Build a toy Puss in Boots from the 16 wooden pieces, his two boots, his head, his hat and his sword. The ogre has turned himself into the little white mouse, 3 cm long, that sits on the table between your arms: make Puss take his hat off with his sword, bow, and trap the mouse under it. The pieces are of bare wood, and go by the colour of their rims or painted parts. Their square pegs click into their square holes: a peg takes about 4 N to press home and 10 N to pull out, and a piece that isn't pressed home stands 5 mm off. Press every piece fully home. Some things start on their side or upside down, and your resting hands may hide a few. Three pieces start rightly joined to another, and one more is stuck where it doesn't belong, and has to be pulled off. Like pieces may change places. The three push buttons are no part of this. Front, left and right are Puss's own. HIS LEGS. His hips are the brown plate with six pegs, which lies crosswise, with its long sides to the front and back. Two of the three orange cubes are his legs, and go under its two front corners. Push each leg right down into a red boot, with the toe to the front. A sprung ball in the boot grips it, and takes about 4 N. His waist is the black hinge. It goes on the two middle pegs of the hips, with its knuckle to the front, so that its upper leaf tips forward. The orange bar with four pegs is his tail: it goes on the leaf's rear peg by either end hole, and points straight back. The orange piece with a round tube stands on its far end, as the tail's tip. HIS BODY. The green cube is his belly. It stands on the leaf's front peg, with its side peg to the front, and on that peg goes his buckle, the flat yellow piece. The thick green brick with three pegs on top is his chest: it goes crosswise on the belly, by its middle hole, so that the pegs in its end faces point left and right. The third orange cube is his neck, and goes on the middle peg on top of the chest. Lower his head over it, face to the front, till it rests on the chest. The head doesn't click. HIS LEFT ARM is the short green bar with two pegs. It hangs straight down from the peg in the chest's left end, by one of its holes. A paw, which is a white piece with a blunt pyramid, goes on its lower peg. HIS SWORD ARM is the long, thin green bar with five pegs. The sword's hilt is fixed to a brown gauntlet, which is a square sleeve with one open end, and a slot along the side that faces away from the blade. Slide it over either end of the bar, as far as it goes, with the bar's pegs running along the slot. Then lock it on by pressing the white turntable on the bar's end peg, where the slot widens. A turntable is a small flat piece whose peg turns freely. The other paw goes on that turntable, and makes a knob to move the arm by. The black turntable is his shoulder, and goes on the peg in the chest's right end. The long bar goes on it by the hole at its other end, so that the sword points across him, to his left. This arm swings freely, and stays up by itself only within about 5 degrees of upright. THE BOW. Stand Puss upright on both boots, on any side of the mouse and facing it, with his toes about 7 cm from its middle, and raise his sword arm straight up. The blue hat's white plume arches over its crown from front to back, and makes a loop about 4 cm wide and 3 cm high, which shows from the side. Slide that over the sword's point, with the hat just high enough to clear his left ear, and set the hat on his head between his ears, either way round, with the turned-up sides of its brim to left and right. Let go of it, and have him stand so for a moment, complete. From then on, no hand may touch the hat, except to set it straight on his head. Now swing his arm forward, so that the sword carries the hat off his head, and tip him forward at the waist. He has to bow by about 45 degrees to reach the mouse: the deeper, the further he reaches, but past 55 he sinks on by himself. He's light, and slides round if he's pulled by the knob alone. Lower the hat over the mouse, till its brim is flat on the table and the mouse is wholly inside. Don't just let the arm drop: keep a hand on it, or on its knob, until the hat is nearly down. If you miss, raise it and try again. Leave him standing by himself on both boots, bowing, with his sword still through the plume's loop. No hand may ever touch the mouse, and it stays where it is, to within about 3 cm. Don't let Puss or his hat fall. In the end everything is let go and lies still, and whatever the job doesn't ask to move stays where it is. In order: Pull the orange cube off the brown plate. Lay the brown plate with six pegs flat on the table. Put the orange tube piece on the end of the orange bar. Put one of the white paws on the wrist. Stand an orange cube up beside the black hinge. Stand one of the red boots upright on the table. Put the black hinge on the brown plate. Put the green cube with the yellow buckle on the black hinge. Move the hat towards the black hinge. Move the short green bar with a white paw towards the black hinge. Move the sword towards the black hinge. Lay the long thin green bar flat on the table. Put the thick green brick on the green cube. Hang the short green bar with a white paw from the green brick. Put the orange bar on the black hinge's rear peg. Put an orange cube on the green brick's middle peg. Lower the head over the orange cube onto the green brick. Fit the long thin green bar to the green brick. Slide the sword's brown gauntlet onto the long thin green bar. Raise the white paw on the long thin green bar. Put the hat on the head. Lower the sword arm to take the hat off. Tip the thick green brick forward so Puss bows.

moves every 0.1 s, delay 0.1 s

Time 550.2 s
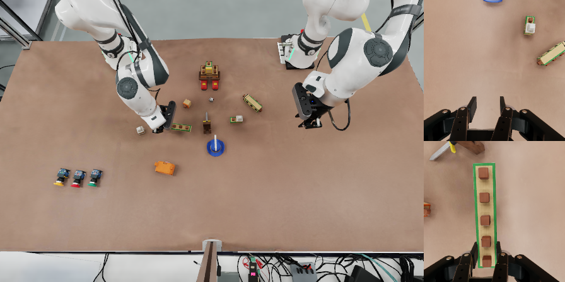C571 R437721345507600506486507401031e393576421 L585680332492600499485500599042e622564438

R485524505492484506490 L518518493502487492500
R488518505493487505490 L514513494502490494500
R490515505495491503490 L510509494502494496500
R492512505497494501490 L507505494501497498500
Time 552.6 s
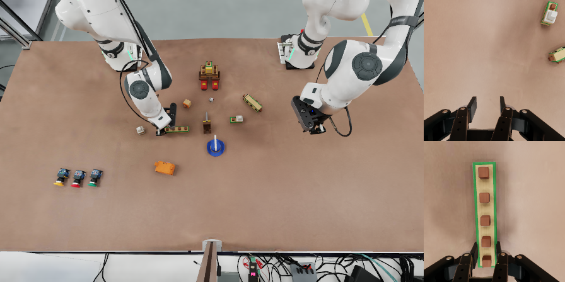C571 R433734346500600498502498400032e399581417 L590685329500600500473500596042e619565433

R499497502 L500499502
R499497502 L500499502
R500497501 L500499502
R501497500 L500499502
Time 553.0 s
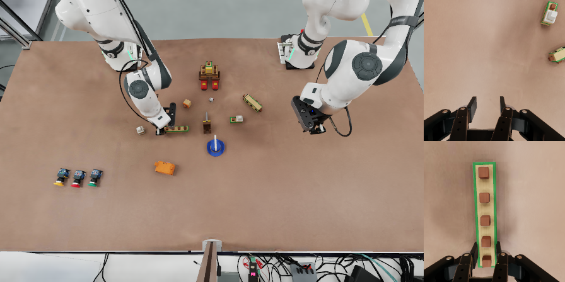C571 R432734347500600499502499400032e398581417 L590685329500600500473500596042e619565433

R502497499 L500499502
R502498498 L500499502
R501499499
R501500499
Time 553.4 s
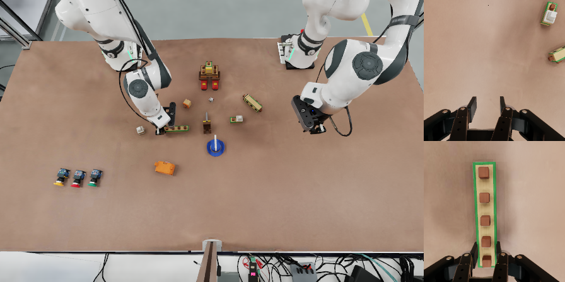C571 R433733347500600498502498400032e398580418 L590685329500600500473500596042e620565433

hold
hold
hold
hold
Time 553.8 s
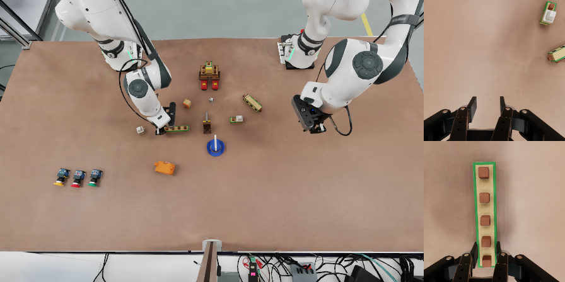C571 R433733347500600498502498400032e398580418 L590685330500600500473500596042e620565434

hold
hold
R501500499500500500514 L492506510500506500524
R501500499500500500514 L485513522500512500524
R501500499500500500514 L481515526500514500522
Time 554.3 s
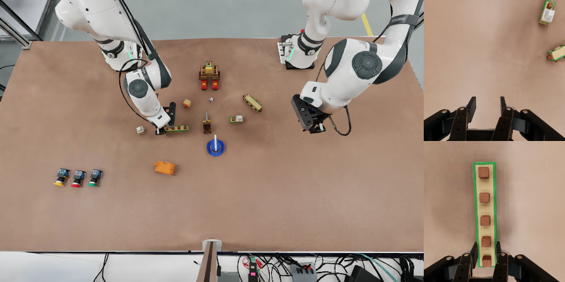C571 R433733347500600499502499400037e398580418 L589686332500600501478499597056e620565434

R501495499500500500508 L478517532499516501509
R500491499 L477517534499518501500
R500489499 L481515530499516501500
R499475500 L481515531498517501500
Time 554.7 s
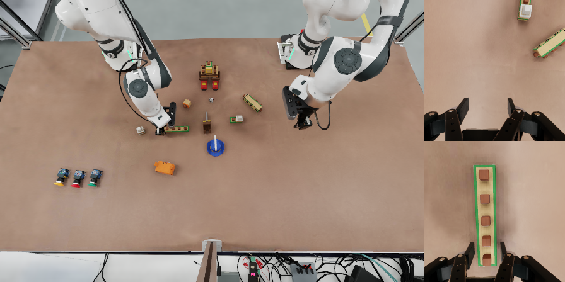C571 R433732347501600499502499400046e397579418 L582692342500600502495498600066e619564437

R498463500 L480515531498518501500
R496459500 L481514529498516501500
R490455497499502502500 L481514529498516501500
R484454495499504502500 L480514529498517501500
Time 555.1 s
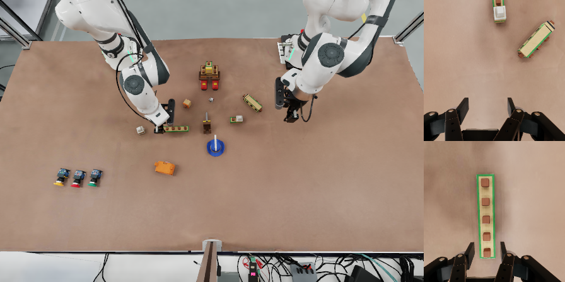C571 R434722346503600500502500400046e393575422 L576697352500600502513498599066e619564440

R481459494499506502500 L481513528499516501500
R475462491499506503500 L481514528499517501500
R471465488499507503500 L480514528499517502500
R470468487499506503500 L481514527498516502500
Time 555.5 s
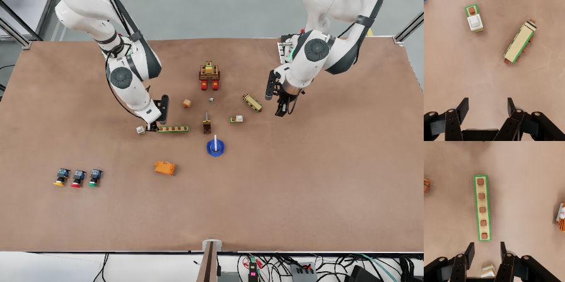C571 R429709343503600501496501400046e385570426 L571701360500600502531498595066e619563441

R468469483499507503500 L480515527499516502500
R466469480499507503500 L480515528499517502500
R467471479498507503500 L480514526499516502500
R466471477498507503500 L480515525499516502500
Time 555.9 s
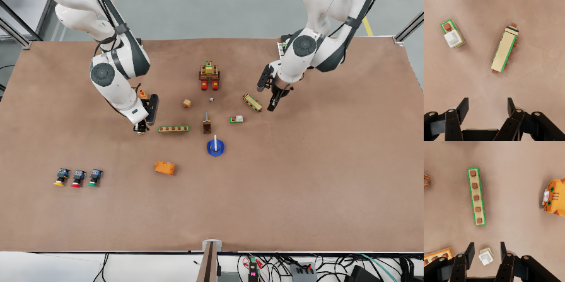C571 R420700338503600501491501400046e380568429 L566706369500600501548499588066e618563442

R466473478499507503500 L480516524499516502500
R468475479499507503500 L482516521500515502500
R475481483499505504500 L485513515500510502500
R478485485499505504500 L488513510500508502500
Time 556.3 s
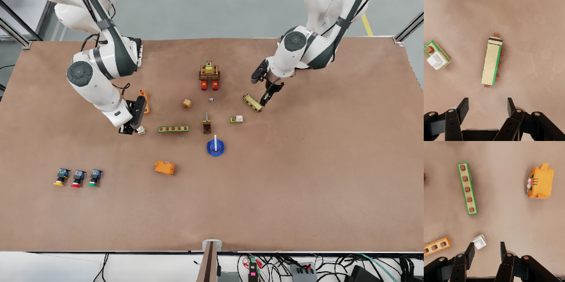C571 R412692332504600501484502401046e376567430 L562710376499600500562500579066e617563443

R480488486499505504500 L489514506500507502500
R481489487499505504500 L489515504501507502500
R482490487499505504500 L489515504501506502500
R483491489499504504500 L489514503501504502500
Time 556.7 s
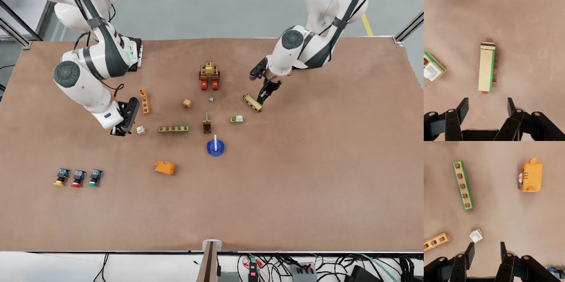C571 R408689330504600501481502402046e374566430 L561712379499600500568501573066e616563443

R485492490498504504500 L489514503501503502500
R486493491498504504500 L489513502501503502500
R486494492499504504500 L490512502501502502500
R486493492499503504500 L490512502501502502500
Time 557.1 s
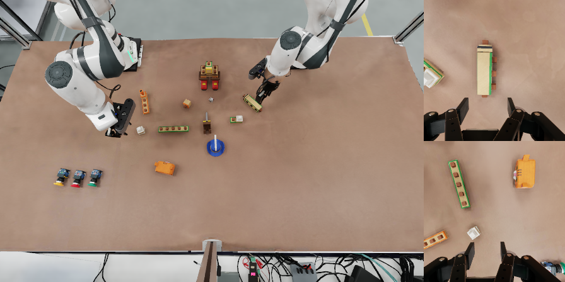C571 R406687328504600501479502402046e374566430 L560713379498600499572502570066e615564442

R487494492499503504500 L490511502
R489496493499502504500 L491510502
R491497495499502504500 L491509501
R493499496498502504500 L492508500
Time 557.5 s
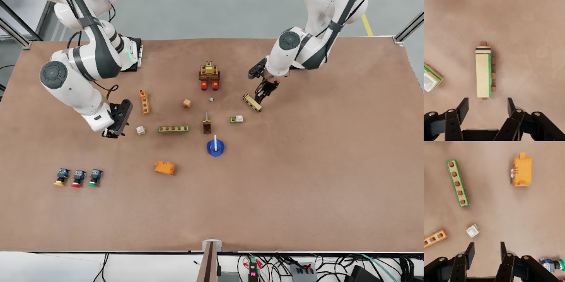C571 R404686327504600502478502403046e374566430 L560714380498600499573502568066e614564441

R493499496498502504500 L492508499
R493499496498502504500 L492508499
R495499497499501503500 L493507499
R498499498 L495505499
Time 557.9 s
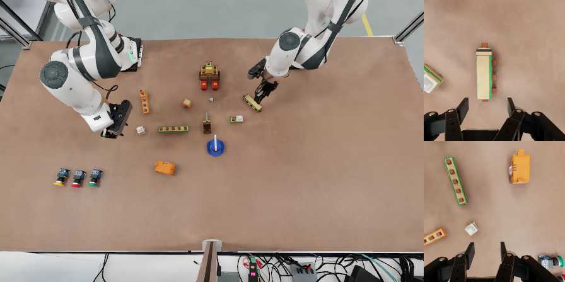C571 R403686326501600501476501403046e373566430 L559716381497600500573502569066e613564440

L496502498
L496500497
L497498497
L499498498
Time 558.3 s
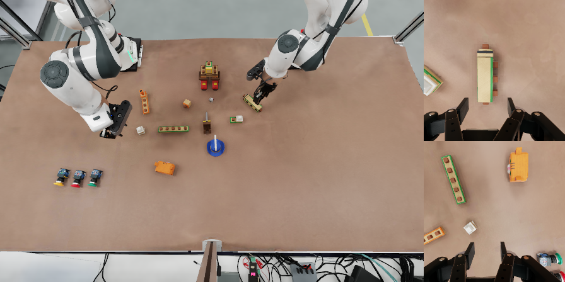C571 R403685326500600500476500403046e374566430 L558717380497600500572502569066e612565439

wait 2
L502500501
L502500501
L502500501
L502500501
L501500501
L501499501
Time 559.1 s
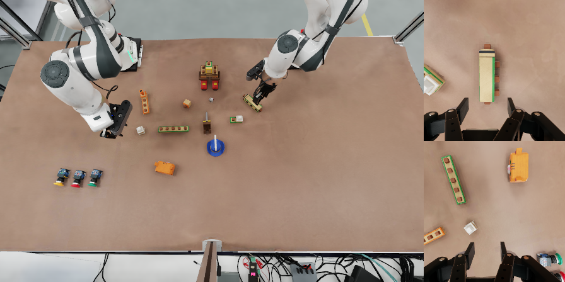C571 R403685326500600500476500403046e374566430 L558716380497600500572502569066e611565438

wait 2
L500514499
L500529497500501500500
L500536496
L499540495
L498539495
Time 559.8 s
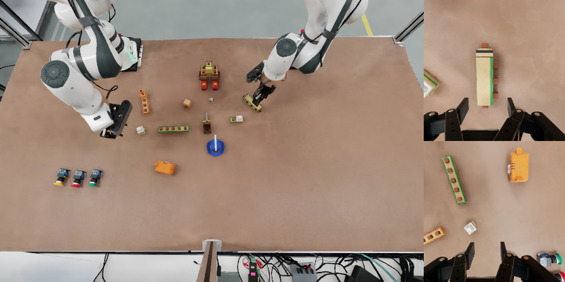C571 R403685326500600500476500403046e374566430 L558723380497600501573501568066e608567434

L497530494
L496523494
L496515494
L497509495
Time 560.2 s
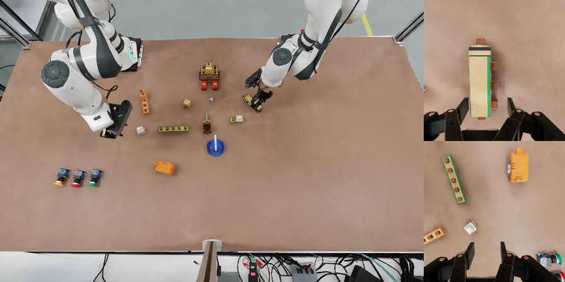C571 R403685326500600500476500403046e374566430 L558731380498600502573500568066e602570428

L497506495
L498504496
L498503496
L498503496
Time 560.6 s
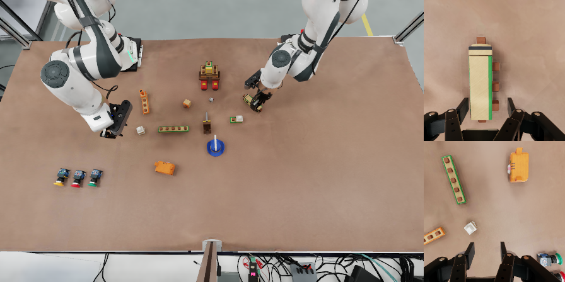C571 R403685326500600500476500403046e374566430 L558732380498600502573500568066e601571426

L498503497499500501460
L498503497499500501460
L499503497499500501460
L499502498500500501460
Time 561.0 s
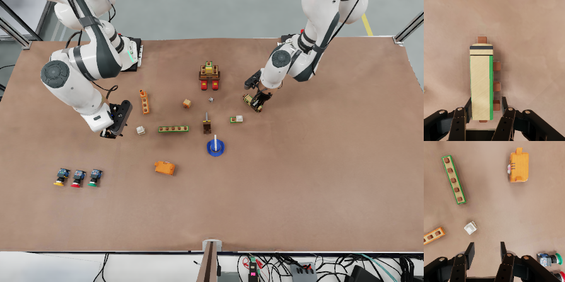C571 R403685326500600500476500403046e374566430 L558732379497600501573501568043e601571426

L499502498500500501460
L499502498500500500460
L499502498499500500460
L499502498
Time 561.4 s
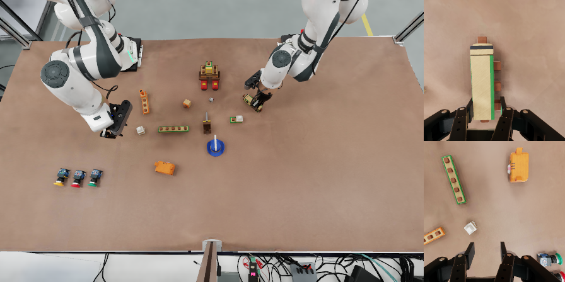C571 R403685326500600500476500403046e374566430 L557732379497600501573502568043e602571427

L499502498
L499502498
L499502498
L499496498
L499490498
L499466498
L500442499
L502444501
L504453503
L507470505
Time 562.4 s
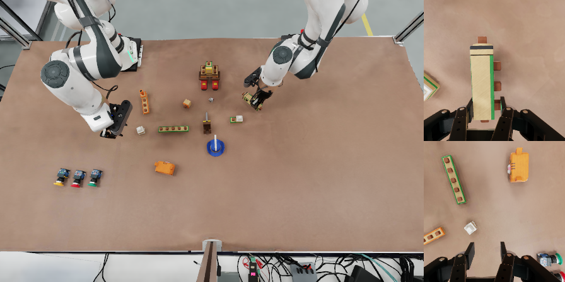C571 R403685326500600500476500403046e374566430 L555721377496600501573502568043e606568432

L510485508
L508493506
L505495502
L501496499
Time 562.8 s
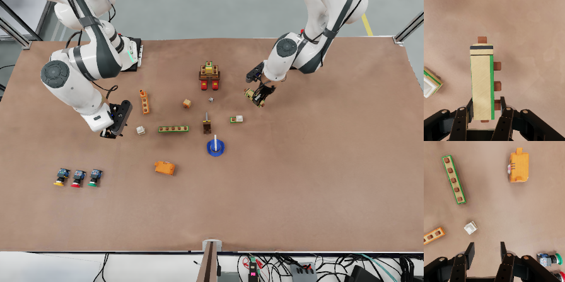C571 R403685326500600500476500403046e374566430 L558719380497600501573501568043e610566436

L498496498
L497497498
L498498499
hold
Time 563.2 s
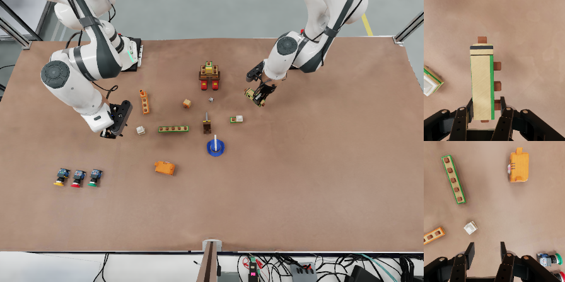C571 R403685326500600500476500403046e374566430 L557718379497600500573502568043e611565437

hold
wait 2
R513496497501507496508 L496491495502493503490
R527492494503514493508 L492482492503485506490
R540488492505520490508 L486474486505479509490
